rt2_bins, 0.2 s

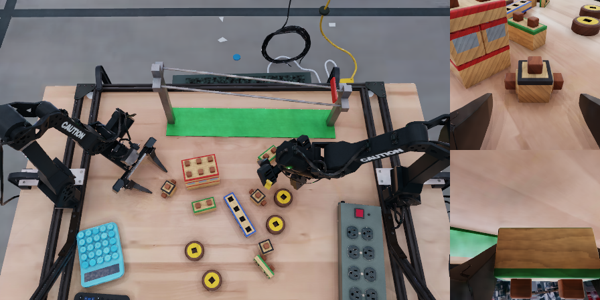R 107 -107 59, 45 54 -72, -65 74 15, 63. L 48 213 30, -48 -79 -38, -86 51 1, 70. Camera -304 2 1023, 41 1 -91, 0 -100 -1

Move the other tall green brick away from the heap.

0 137 117 114 115 113 136 182 128 128 128 128 128 128 32
